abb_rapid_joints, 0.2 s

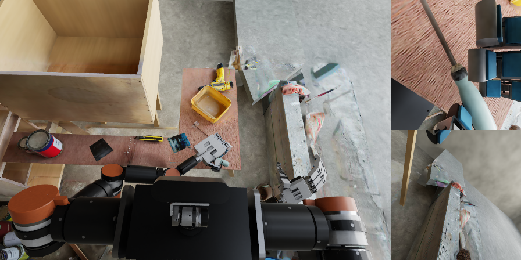R joints 87 -86 30 68 -98 -129 -29, 287 -477 64, 80 1 -60, -1 100 1, 142, tips -102 -34 149, -164 -200 127, -135 -219 125, -105 -237 123. L joints 41 110 13 -59 45 39 -106, 320 -129 33, -1 0 -100, 94 -34 -1, 0, tips -101 69 134, -92 105 129, -46 83 81, -23 99 69. Camera -39 -4 1111, 44 0 -90, 3 -100 2
T_ROB_R: MoveAbsJ [86.6,-85.9,30.5,67.5,-97.5,-128.6,-29.3], vmax, fine, tool0;
T_ROB_R: g_MoveTo 141.5;
T_ROB_R: Set_thumb [-101.7,-33.6,149.5];
T_ROB_R: Set_index [-163.9,-200.5,127.0];
T_ROB_R: Set_middle [-134.8,-219.0,124.9];
T_ROB_R: Set_ring [-105.3,-236.7,122.8];
T_ROB_L: MoveAbsJ [40.7,110.2,12.7,-59.0,45.0,38.8,-105.9], vmax, fine, tool0;
T_ROB_L: g_MoveTo 0.0;
T_ROB_L: Set_thumb [-100.8,68.8,133.6];
T_ROB_L: Set_index [-92.5,104.7,128.9];
T_ROB_L: Set_middle [-46.4,83.4,80.6];
T_ROB_L: Set_ring [-22.8,99.2,68.7];

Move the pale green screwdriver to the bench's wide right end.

T_ROB_L: MoveAbsJ [41.2,110.1,13.8,-57.1,47.5,38.1,-108.9], vmax, fine, tool0;
T_ROB_L: Set_thumb [-100.6,68.6,133.7];
T_ROB_L: Set_index [-92.4,104.6,128.8];
T_ROB_L: Set_middle [-46.3,83.2,79.8];
T_ROB_L: Set_ring [-22.7,99.0,67.8];
